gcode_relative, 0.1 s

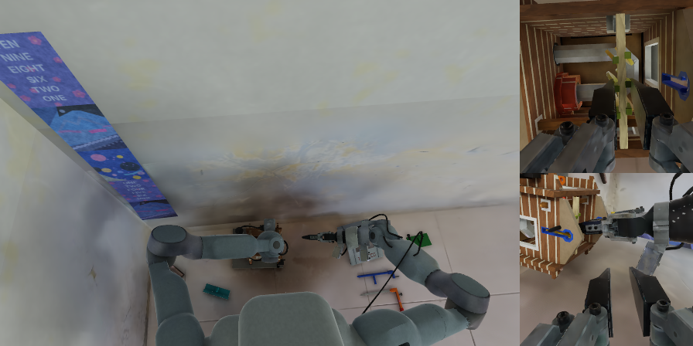R 366 -160 255, 15 93 -33, -16 35 92, 16. L 389 -18 140, 25 -2 -97, -9 -100 0, 13. Camera 64 36 1572, 41 -3 -91, -8 -100 -1

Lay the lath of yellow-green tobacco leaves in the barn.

T1 G91 G1 X0.0 Y0.0 Z0.0 A0.0 B0.0 C0.0 S16.8
T2 G91 G1 X0.3 Y0.1 Z-1.6 A0.0 B0.0 C0.0 S0.0
